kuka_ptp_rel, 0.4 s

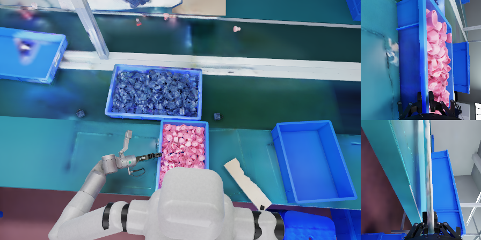R joints -66 9 0 -88 -58 3 -63, 87 -375 25, 92 -37 -12, 8 -12 99, 9. L joints 23 51 6 -107 -101 46 -8, 311 153 68, 35 -82 -46, 1 -49 87, 13. Camera -14 45 1276, 40 1 -91, 6 -100 2

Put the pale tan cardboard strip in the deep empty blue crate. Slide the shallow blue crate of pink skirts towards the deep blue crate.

R: PTP_REL {A1 -0.68, A2 0.10, A3 0.03, A4 -0.90, A5 0.13, A6 0.10, A7 0.70}
R: GRIP(0.0)
L: PTP_REL {A1 0.65, A2 0.33, A3 -0.48, A4 -0.10, A5 -0.39, A6 0.27, A7 -0.63}
L: GRIP(0.0)
